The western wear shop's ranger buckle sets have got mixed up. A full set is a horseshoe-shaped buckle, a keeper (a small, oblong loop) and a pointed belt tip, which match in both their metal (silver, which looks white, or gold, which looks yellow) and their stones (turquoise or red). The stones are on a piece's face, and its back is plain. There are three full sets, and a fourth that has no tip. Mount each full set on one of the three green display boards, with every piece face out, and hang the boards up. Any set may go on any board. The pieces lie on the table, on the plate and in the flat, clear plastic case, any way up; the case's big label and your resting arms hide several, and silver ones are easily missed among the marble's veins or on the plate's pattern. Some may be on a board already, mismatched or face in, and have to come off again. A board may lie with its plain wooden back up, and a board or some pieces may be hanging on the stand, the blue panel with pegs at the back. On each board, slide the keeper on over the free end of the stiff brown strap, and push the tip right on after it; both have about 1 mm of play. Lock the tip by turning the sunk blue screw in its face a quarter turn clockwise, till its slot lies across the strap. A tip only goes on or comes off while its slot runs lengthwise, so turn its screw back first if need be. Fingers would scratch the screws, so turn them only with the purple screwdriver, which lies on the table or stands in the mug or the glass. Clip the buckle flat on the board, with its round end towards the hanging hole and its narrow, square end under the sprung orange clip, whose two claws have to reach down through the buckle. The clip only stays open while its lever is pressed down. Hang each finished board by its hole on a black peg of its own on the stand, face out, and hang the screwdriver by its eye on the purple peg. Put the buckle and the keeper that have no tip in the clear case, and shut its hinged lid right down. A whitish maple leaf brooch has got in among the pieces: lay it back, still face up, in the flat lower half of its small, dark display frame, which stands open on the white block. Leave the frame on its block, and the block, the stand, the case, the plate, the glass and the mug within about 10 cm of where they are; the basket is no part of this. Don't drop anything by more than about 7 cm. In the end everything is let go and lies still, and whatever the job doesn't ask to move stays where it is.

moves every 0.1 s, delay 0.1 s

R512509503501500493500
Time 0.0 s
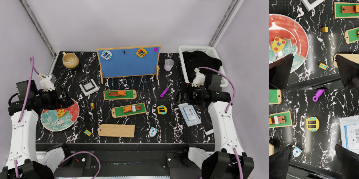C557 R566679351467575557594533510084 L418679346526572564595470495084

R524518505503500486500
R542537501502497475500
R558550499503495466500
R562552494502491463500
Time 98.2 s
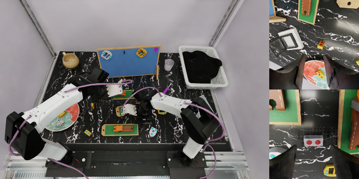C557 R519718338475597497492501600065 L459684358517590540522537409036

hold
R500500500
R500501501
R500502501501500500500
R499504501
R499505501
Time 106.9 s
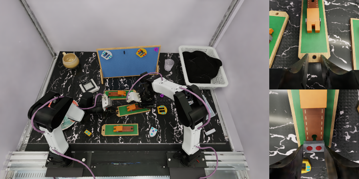C557 R525719360475597494480500598037 L482716351594529518519502402022

L496513498495497504500
L496513498495497504500
R500500500 L497512497495498504500
R499500500 L497512497495498504500
R498499500 L497512497495497504500
R497499500 L496513497495497504500
R496499499 L496513497495497504500
R497500499 L497512497495498504500
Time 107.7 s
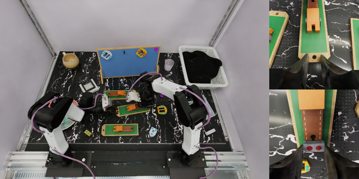C557 R524719360475597495479500598037 L482716351594529518519502402022

R498501498 L497512497495498504500
R498501498 L497512497495498504500
L497512497495497504500
L497513498495497504500
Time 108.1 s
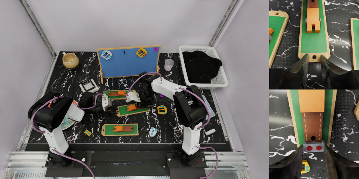C557 R523719360475597495479500598037 L482716351594529518519502402022

L496513497495497504500
L497512497495498504500
L497512497495498504500
L497512497495498504500
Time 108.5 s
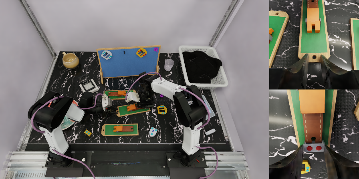C557 R523719360475597495479500598037 L482716351594529518519502402022

L497513497495497504500
L496513497495497504500
L496513498495497504500
L497512497495498504500
R499500500 L497512497495498504500
R498500500 L497512497495497504500
R497500500 L497513497495497504500
R495500499 L497513497495497504500
R494500499 L497512497495498504500
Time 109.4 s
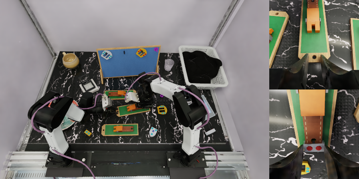C557 R522719360475597495479500598037 L482716351594529518519502402022

R493500499 L497512497495498504500
R493500499 L497512497495498504500
R494500499 L497513497495497504500
R494500499 L496513498495497504500
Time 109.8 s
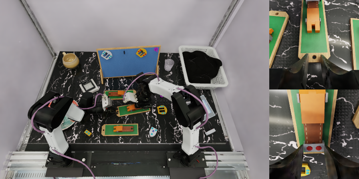C557 R520719359475597495479500598037 L482716351594529518519502402022

R493500499 L496513497495497504500
R493500500 L497512497495498504500
R493500499 L497512497495498504500
R493500499 L497512497495497504500
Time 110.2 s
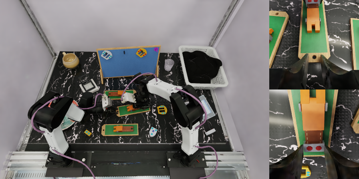C557 R517719358475597494479500598037 L482716351594529518519502402022

R494500499 L497513497495497504500
R493500500 L497513497495497504500
R494500500 L497512497495498504500
R494500500 L497512497495498504500
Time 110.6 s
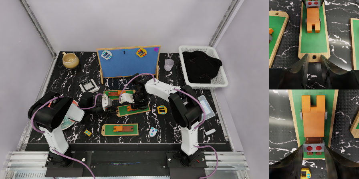C557 R514719358475597494479500598038 L482716351594529518519502402022

R494500500 L497512497495498504500
R493500500 L497513497495497504500
R494500500 L496513498495497504500
R496500500 L496513497495497504500
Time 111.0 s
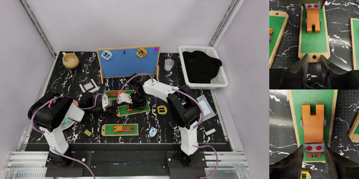C557 R512719357474596494479500598038 L482716351594529518519502402022

R497500500 L497512497495498504500
L497512497495498504500
L497512497495498504500
R502500501 L497512497495497504500
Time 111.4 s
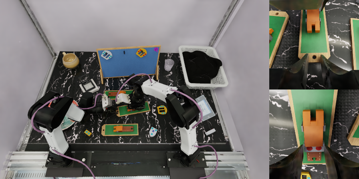C557 R510719357474596494479500598038 L482716351594529518519502402022

R503500501 L496513498495497504500
R503500501 L496513498495497504500
R502500501 L497512497495498504500
L497512497495497504500
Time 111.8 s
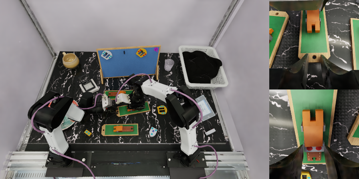C557 R510719357475597495479500598038 L482716351594529518519502402022

L497513497495497504500
L496512497495497504500
R501500500500500499518 L497512497495498504500
R501500500500500499518 L497512497495498504500
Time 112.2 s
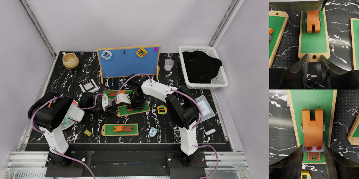C557 R510719357475597495480500598038 L482716351594529518519502402022

R501500500500500499515 L497512497495498504500
L496513497495497504500
L496513498495497504500
L496513497495497504500
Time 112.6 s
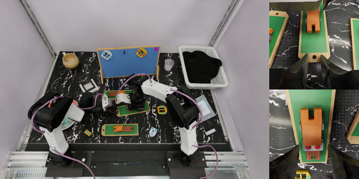C557 R511719358476597496480499598054 L482716351594529518519502402022

L497512497495497504500
L497512497495497504500
L497512497495498504500
L496513497495498504500
L497512497495498504500
L497513497495497504500
L496513498495497504500
L496513498495497504500
L497512497495498504500
R503493497499500499500 L498508497496499503500
R506486494497500498500 L498503496496500502500
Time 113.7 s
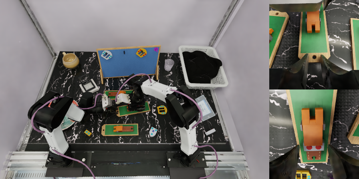C557 R511719357476597495480500598054 L482716351594529518519502402022

R510472496498503497500 L498496496496500502500
R513460499499505497500 L498488495495500502500
R526457506501518495500 L499477498498500501500
R539456513504529494500 L501467504502500500500
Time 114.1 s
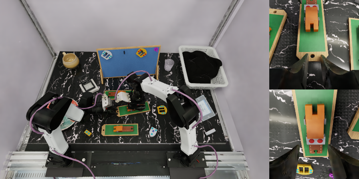C557 R511714357479597492482504598054 L481716350593531517519499402022

R554462516505543492500 L502470507505500499500
R562468517506552491500 L502478509505500499500
R561473514506556491494 L502486508504500499500
R559478509505558491494 L502489508504500499500
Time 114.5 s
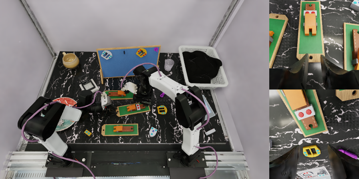C557 R524705362484599502519501598053 L481711349593531517519498402022

R557481504505558492500 L503487509505500499500
R558483501506559492500 L503487509505500499500
R557485499507559492500 L502488509505500499500
R556486498508559493500 L502489507504500499500
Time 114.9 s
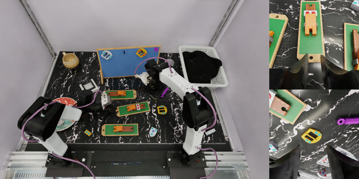C557 R540701365495599511567495574049 L481710350593531517519499402022

R555488498510559493500 L501493504
R555489497510560493500 L500497501
R554491496512560493500
R553491497514559493500
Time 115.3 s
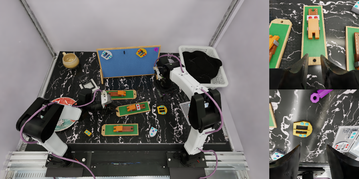C557 R555698365508598516596488527049 L482708351594530518518502402022

R553493496515558493500
R552493498517558493500
R554494499519559492500
R555495500521560491500
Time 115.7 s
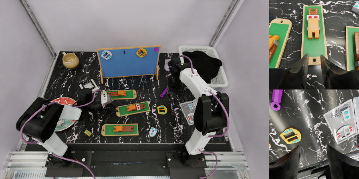C557 R569698363522596516594483472049 L482708351594530518518502402022

R557497500523560490500
R557498500525559490500
R556504500525556490500
R554509501526553490500
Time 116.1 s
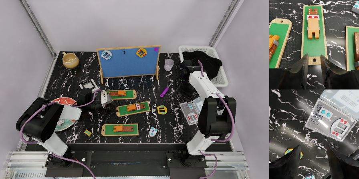C557 R583699361536592514564486424049 L482708351594530518518502402022

R540518498519540492500
R527524495513528493500
R517515497509516494500
R514506500507509494500
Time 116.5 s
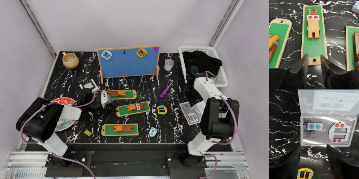C557 R591706359544589509531495405049 L482708351594530518518502402022

R514499502506506494500
R514498501504504494500
R513498498503503494500
R513498497502503494500
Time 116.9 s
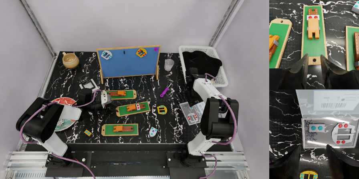C557 R592707360544589511528498404049 L482708351594530518519502402022

R511498497502503495500
R508496499502502497500
R505495500
R502497500
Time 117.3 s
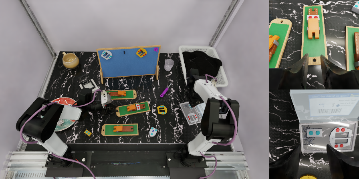C557 R595707359548587511525498403049 L482708351594530518519502402022

hold
R499502499
R499502499
R498501499
R499501499
hold
hold
hold
R499501499
R499501500
R499501499
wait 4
R505499502502501490500
R511496504505502480500
R510496503509502466500
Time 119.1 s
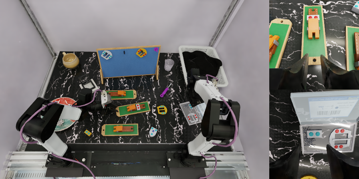C557 R596706359551585511524498403049 L482708351594530518519502402022

R507494505514502456500
R501497508517502456500
R500499512520503460500
R505509514518505474500
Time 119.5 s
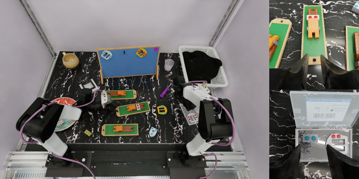C557 R594708357575564517528494404049 L482708351594530518519502402022

R509519511514505485500
R511516507509504492500
R511511504505503494500
R509504504504502495500
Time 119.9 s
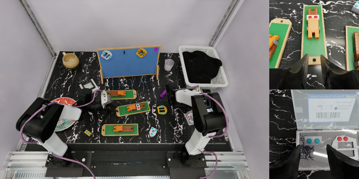C557 R595714358583552520526497403049 L482708351594530518519502402022

R507500502503501495500
R505498502502501495500
R505497502502501495500
R505497501502501495500
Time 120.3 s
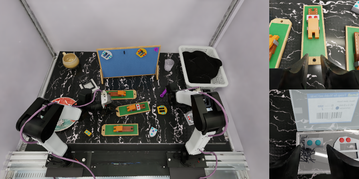C557 R596716359583552520525499403049 L482708351594530518519502402022

R505497501502501495500
R504498501501501496500
R503499500500500497500
hold
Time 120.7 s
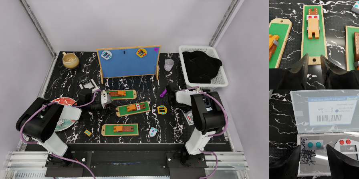C557 R597715359585549521524499403049 L482708351594530518519502402022

hold
hold
hold
hold
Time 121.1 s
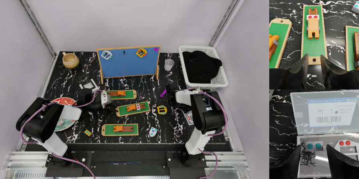C557 R597715359586547521524499403049 L482708351594530518519502402022

R499501500
R499501501501500501500
R500503502
R500504502
R501505502
R502506501
R502507501
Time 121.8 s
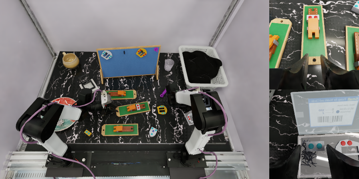C557 R597715360585547522524501403049 L482708351594530518519502402022

R503508500
R502507500
R502507499
R502505499
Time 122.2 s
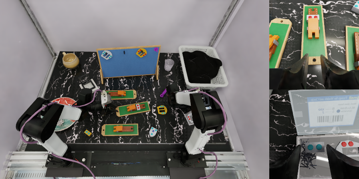C557 R598717359586547521524500403049 L482708351594530518519502402022

R501504500
R501502500
R500502500
R500502500
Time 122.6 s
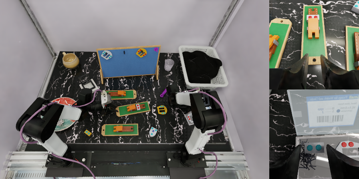C557 R598718359586547521524500403049 L482708351594530518519502402022

R500502500
R500502500
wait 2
R499501501499500501478
R499501501499500501478
R499501501499500501484
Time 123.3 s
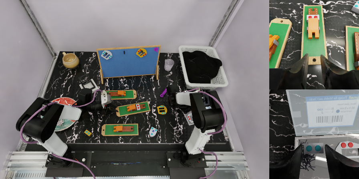C557 R598718359586547521524500403040 L482708351594530518519502402022

R499501501499500501490
R499501501499500501490
R499501501500500501490
hold
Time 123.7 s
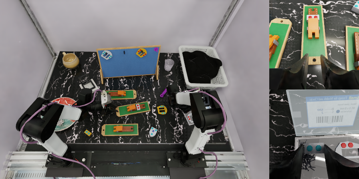C557 R598718359586547521524499403038 L482708351594530518519502402022

hold
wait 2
R498495496497500501490 L502502505494494503516
R498489492495500502490 L503503509487487505516
R489479487495499509490 L512493515477478506512
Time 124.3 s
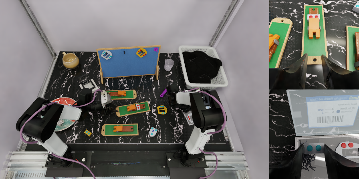C557 R598718359585548520524499403038 L481709352593532520521500402032

R482470482496499515490 L521481519469470505500
R461461475503498530490 L530464520465464500500
R443458471510498543490 L531457518461459497500
R425467479513497553490 L530450512459456491500
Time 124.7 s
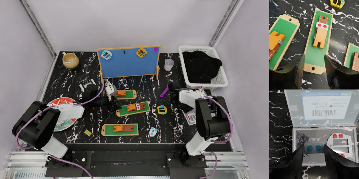C557 R592711355575563520525501403038 L488702356585540533544480412038

R412479488514496559490 L532444509459455487500
R404490498510493561490 L535443506465460484500
R399490506508491562490 L537445506470466481500
R398478509508488563490 L532467508479477485500
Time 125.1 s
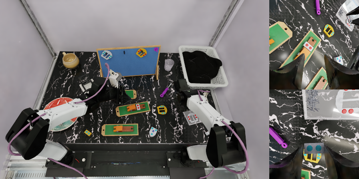C557 R570704352532589533521527406038 L499684358576543548565449444038

R397464513510487563490 L527487510485487490500
R401447512511484564490 L518500510491493495500
R405435510512481564490 L513505508494496498500
R415429511512477562490 L509501504497498499500
